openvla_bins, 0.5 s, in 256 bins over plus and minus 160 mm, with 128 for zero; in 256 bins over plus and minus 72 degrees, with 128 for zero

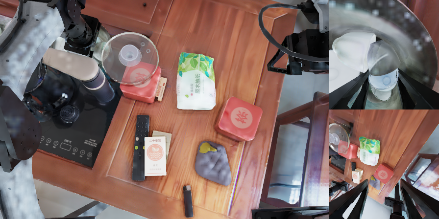R 244 -88 436, -28 8 96, 96 -6 28, 68. L -220 -196 657, -5 0 100, 27 -96 1, 54. Camera 626, 2 -25 -97

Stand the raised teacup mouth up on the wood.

128 128 128 128 128 128 177 129 121 106 128 128 128 124
